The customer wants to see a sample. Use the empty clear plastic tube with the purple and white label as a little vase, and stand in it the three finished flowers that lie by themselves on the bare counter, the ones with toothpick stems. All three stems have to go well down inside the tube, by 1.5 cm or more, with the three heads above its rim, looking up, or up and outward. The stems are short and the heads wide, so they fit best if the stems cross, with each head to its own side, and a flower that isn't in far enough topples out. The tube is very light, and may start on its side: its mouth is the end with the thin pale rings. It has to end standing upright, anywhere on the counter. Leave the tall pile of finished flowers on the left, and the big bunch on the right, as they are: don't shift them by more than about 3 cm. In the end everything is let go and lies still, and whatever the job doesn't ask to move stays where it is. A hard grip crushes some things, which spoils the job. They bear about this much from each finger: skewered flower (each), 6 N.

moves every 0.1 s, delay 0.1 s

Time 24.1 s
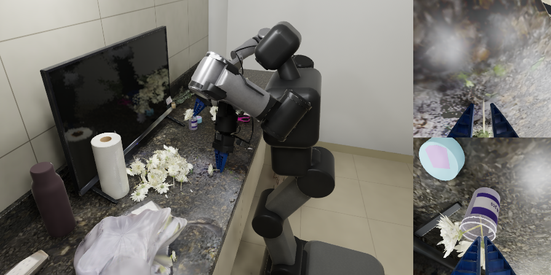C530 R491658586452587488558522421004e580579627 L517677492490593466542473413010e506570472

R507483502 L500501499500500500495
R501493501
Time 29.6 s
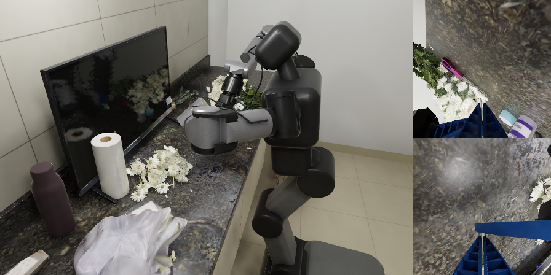C530 R514657548464582456459443429001e582576626 L518659547536563569425564481002e504598434

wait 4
L500500500500500500515
R500499500 L500500500500500500515
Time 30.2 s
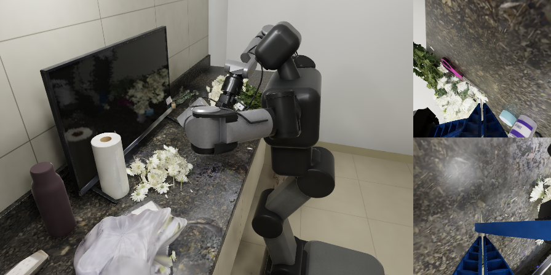C530 R514657548464582456459443429001e582576626 L518659547536563569425564481007e504598434

L501501498500500500509
L503503496
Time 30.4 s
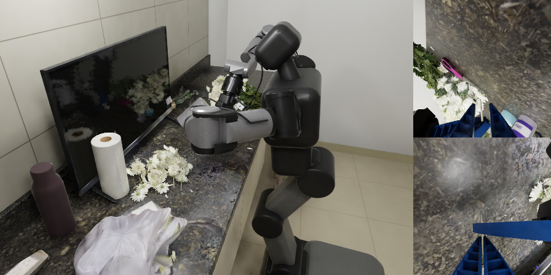C530 R514657548464582455459443429001e582576626 L518659547536563569425564481016e504598434

R499499502 L507506490e504493493
R498498504 L511509485e506493490
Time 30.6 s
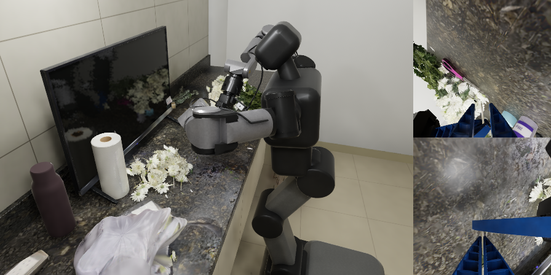C530 R515657548464582455459443429001e582576626 L519660546536562569425564482016e504597433

R495498507495512493500 L500498476502494502529
R493498510491523485500 L487487470506489505529
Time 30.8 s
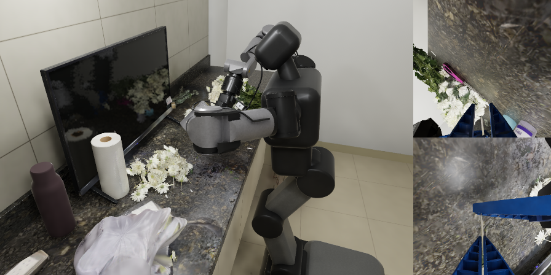C530 R514656549464582455452443434001e582576626 L520660541534562571425563481027e508595428

R491498514488533478500 L467476482509484507517
R489497516485540474500 L456470496511481507500
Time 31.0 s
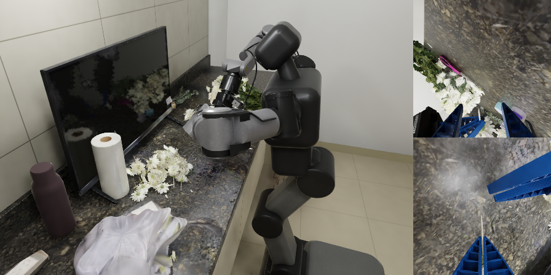C530 R513656552467584456429448453001e581575626 L514655537522558578424561476044e513592421

R488497517485542473500 L460473501510483506500
R488498518486543472500 L470480498507487504500
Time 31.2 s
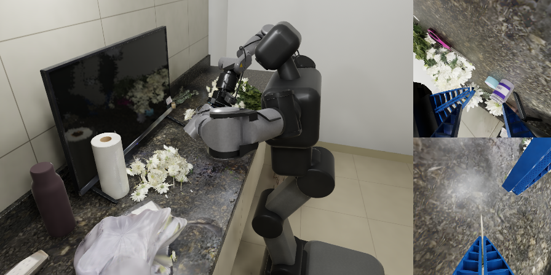C530 R510656555471585456409461485001e580575625 L505649538509552585425559471044e517591418

R488498517488543472500 L485490498503494503500
R488498518489543472500 L495497499
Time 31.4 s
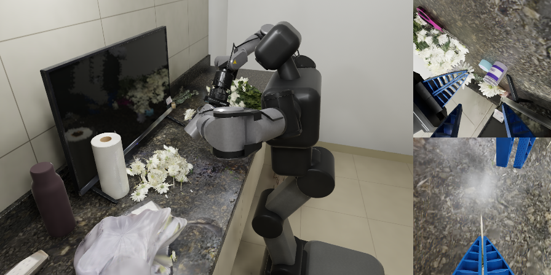C530 R508655559475586456404482519001e578574624 L501647537503550586425559469044e518590417

R488498517490544473500
R487498518491545472500
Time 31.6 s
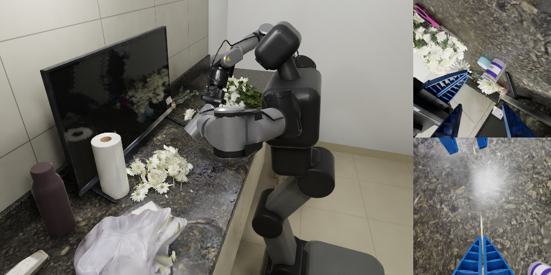C530 R506655562478587456414504551001e576573622 L501647537503550586425558469044e518590416

R488498517492544473500
R487498518493544473500
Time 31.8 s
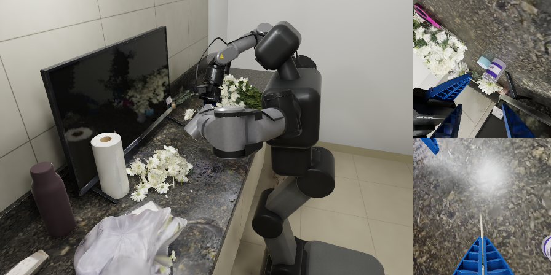C530 R504654566482589457438524575001e573572620 L501647537503550586425558469044e518589416

R489499518493545473500
R488499518495546473500
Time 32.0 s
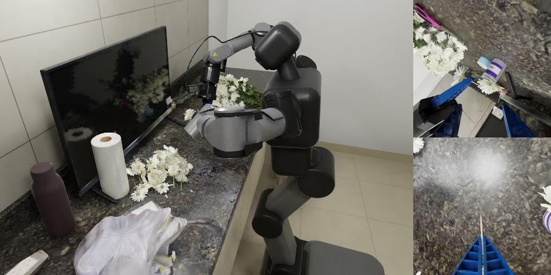C530 R502654569486589457473538588001e570571617 L501647537503550586425558469044e518589416

R489499518496546473500
R488498518497545474500e482503487
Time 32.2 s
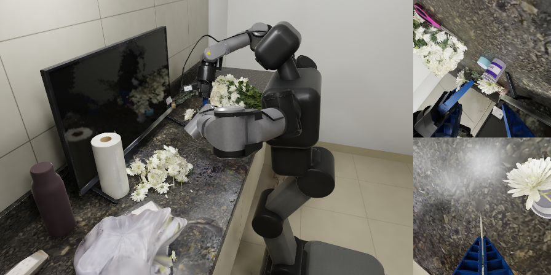C530 R500654572490590458513543589001e566571615 L501647537503550586425558469044e518589416

R488499518498545474500e481506487
R488500517498546473500
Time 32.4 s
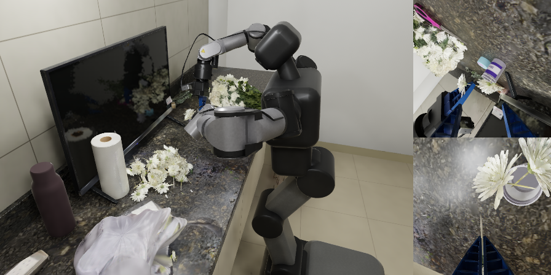C530 R497653576494591459550539578001e562572612 L501647537503550586425558469044e518589416

R491500515500537478500
R493501512501528484500
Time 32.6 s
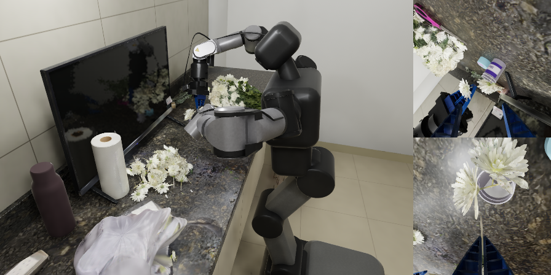C530 R495653579498591459576528559001e559573609 L501647537503550586425558469044e518589416

R496501506500515492500
R499501503500504498500
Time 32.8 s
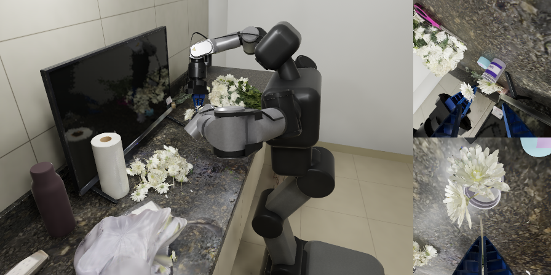C530 R494653581498591460585523548001e557573608 L501647537503550586425558469044e518589416

hold
hold
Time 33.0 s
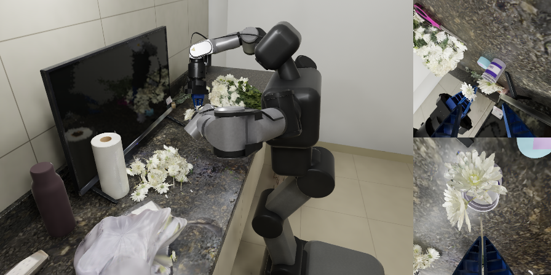C530 R494653581498591460585523548001e557574608 L501647537503550586425558469044e518589416

hold
R500504504499498502500
R499509508499495504500
R498511510499495505500
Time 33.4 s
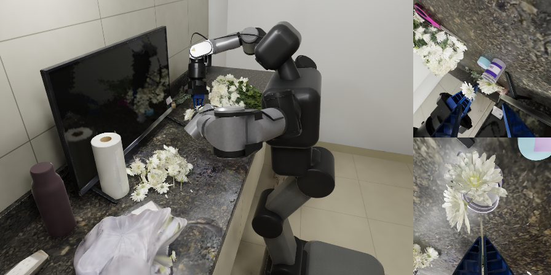C530 R494655582498591459582525551001e557574609 L501647537503550586425558469044e518589416

R496509508498495505500
R495508506499497503500
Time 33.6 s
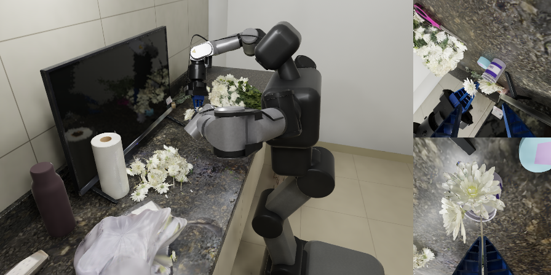C530 R494657584496591458579529554001e557576610 L501647537503550586425558469044e518589416

R494508505
R493508503
